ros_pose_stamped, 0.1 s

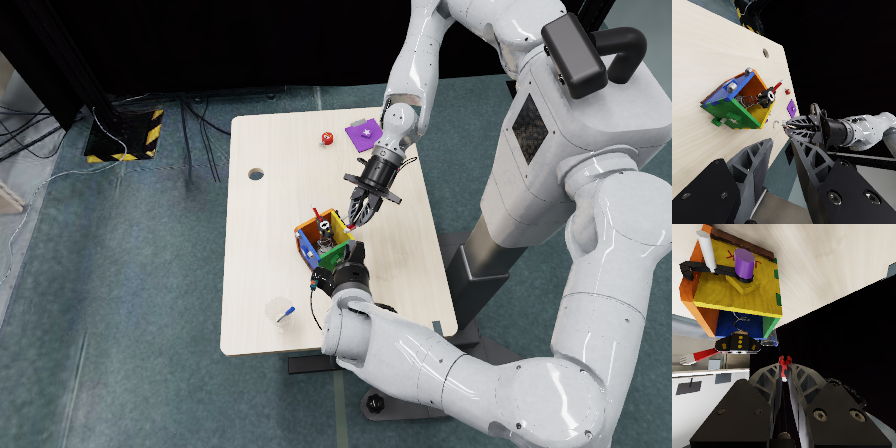R 344 -33 209, 50 70 -52, -77 63 11, 7. L 365 52 241, -7 -88 -48, -27 -44 85, 22. Camera 428 470 1071, -4 -50 -86, -100 9 0
right_pose: {position: {x: 0.3445, y: -0.0333, z: 0.2088}, orientation: {x: -0.347, y: 0.798, z: 0.253, w: 0.422}}
right_gripper: {position: 0.0073}
left_pose: {position: {x: 0.3650, y: 0.0522, z: 0.2413}, orientation: {x: 0.849, y: -0.136, z: 0.039, w: 0.510}}
left_gripper: {position: 0.0222}

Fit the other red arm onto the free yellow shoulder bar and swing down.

right_pose: {position: {x: 0.3430, y: -0.0273, z: 0.2084}, orientation: {x: -0.356, y: 0.792, z: 0.253, w: 0.427}}
right_gripper: {position: 0.0000}
left_pose: {position: {x: 0.3647, y: 0.0522, z: 0.2414}, orientation: {x: 0.849, y: -0.135, z: 0.038, w: 0.509}}
left_gripper: {position: 0.0219}
